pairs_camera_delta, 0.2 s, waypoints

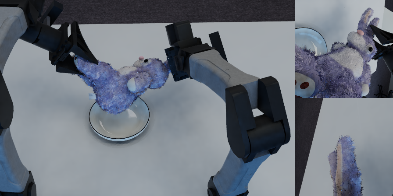R 77 -99 1103, 15 -13 98, 31 95 7, 42. L -150 -78 967, 76 31 57, 63 -57 -53, 44. Camera 913, 0 -67 -74

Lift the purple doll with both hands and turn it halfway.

R: position x=+7 y=+0 z=-9 rotation rx=+1.1 ry=+1.4 rz=-0.6 grip=-1 | L: position x=+0 y=+1 z=-5 rotation rx=-0.7 ry=+0.8 rz=-0.1 grip=-44
